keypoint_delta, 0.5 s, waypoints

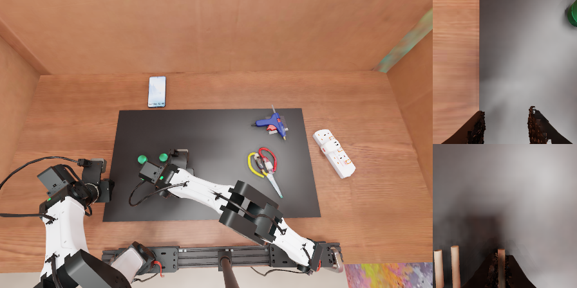R -113 835 200, 7 92 38, 100 -7 -1, 4. L -359 766 146, -1 92 40, 100 0 2, 30. Camera 853, 1 93 36, 100 -1 0

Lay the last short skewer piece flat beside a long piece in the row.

R486493496491496506483498507 L499500500506499502497499501
